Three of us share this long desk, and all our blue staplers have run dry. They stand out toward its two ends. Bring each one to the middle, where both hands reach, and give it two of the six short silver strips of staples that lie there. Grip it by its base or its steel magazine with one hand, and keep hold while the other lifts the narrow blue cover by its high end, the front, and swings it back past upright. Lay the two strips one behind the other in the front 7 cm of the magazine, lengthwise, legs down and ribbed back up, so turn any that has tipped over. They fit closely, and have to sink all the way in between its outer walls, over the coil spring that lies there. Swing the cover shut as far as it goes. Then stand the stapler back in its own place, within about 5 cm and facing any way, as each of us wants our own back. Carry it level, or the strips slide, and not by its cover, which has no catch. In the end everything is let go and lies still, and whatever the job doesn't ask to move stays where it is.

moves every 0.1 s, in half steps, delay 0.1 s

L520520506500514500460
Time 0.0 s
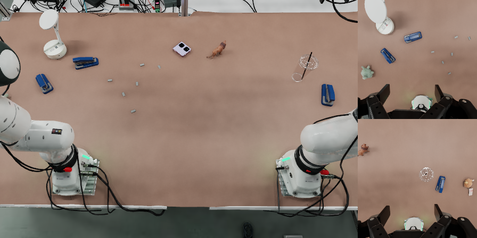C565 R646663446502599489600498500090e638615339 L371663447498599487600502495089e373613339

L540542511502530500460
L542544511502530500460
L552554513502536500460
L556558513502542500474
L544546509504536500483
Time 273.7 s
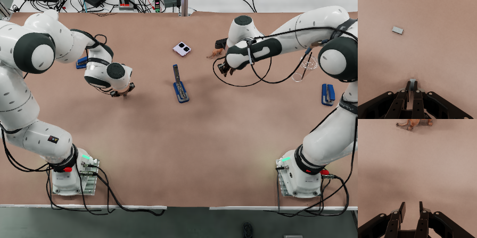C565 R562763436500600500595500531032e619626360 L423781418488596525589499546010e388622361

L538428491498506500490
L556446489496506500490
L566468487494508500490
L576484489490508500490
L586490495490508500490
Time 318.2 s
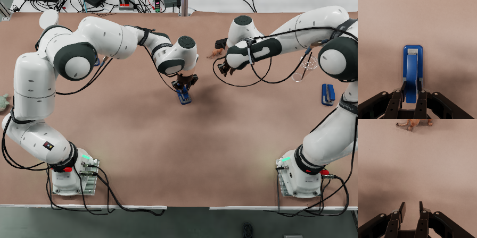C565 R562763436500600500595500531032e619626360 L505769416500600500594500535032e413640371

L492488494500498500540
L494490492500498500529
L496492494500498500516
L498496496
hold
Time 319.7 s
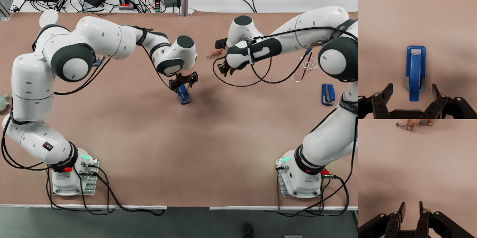C565 R562763436500600500595500531032e619626360 L503767416499600500593500536080e413639370

L496534532498508498500
L500548524498508500500
L506546516498506500500
L510548514500508500500
L512542516502508500500
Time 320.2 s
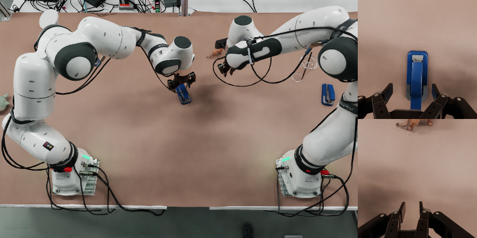C565 R562763436500600500595500531032e619626360 L501773418500600499593500536080e413641372

L510538518502508500500
L508532518504508502500
L508528520504508502500
L508524520504508502500
L508524520504508502500
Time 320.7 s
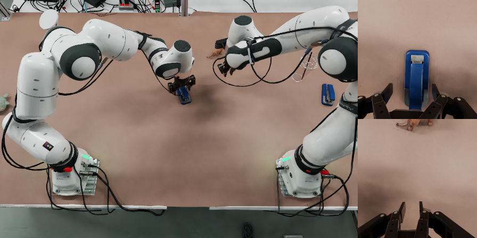C565 R562763436500600500595500531032e619626360 L501779418501600498593500536080e415644374

L508524520506508502500
L508522520506508502500
L508522518506508502500
L508516518504508502500
L508512518504506502500
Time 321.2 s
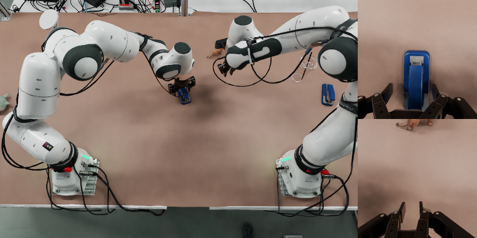C565 R562763436500600500595500531032e619626360 L501782418501600498593500536080e416646375

L508508520504506502500
L508508520504506502500
L506506518504506502500
L506508518504506502500
L504508514504506502500
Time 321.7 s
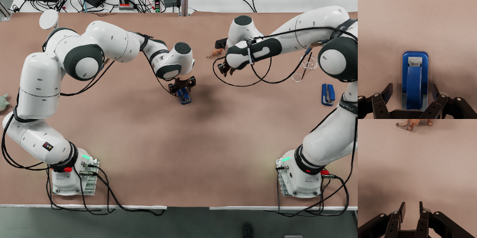C565 R562763436500600500595500531032e619626360 L502782419501600498594500535080e416646375

L502506510
L500504504
hold
hold
L498496498
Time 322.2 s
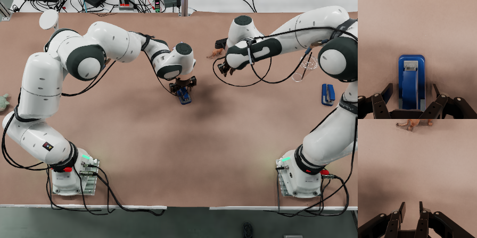C565 R562763436500600500595500531032e619626360 L503783420500600500594500533080e417648376

L498496498
L498496498
L498496498
L498496500
L498496500
L498496500
L498496500
L498496500
L498496500
L498496500
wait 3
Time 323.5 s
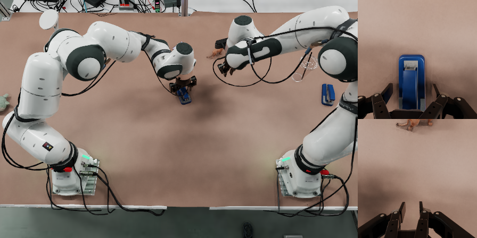C565 R562763436500600500595500531032e619626360 L503783421500600500594500533080e417648376

hold
L498502498
L498502498500500500460
L498502498500500500460
L498502498500500500460
L498502498500500500460
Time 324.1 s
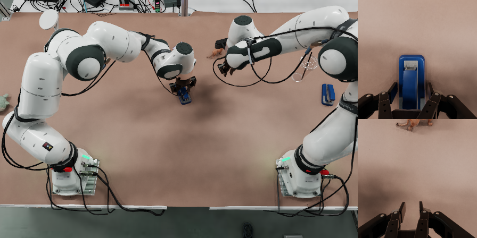C565 R562763436500600500595500531032e619626360 L503783421500600500594500533059e417648376

L498502498500500500460
L498502498500500500460
L498502498500500500460
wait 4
L490478498500496500490
L482454498500492500490
L458434503500488500490
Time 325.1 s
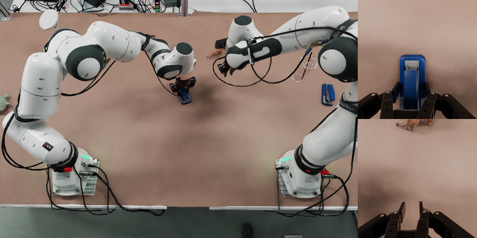C565 R562763436500600500595500531032e619626360 L502782420499600500595501533054e416647375

L438418507500482498490
L418428505498482498490
L406446501498484498490
L404464497496488496490
L438476493496492494490
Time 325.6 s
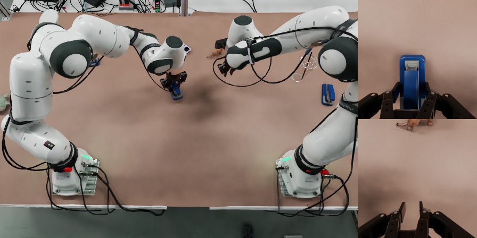C565 R562763436500600500595500531032e619626360 L488774423497600502592502538054e409638372

L442480493496494494490
L442482495496494492490
L434480499498494492490
L450478501498496492490
L444476503498496494490
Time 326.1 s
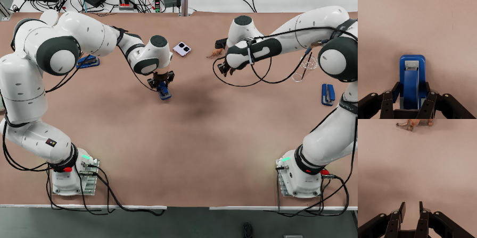C565 R562763436500600500595500531032e619626360 L473774423497600500591503541054e402632369

L440474503498494494490
L432476503500494492490
L450476505500496492490
L444476505500496492490
L440476507500496494490
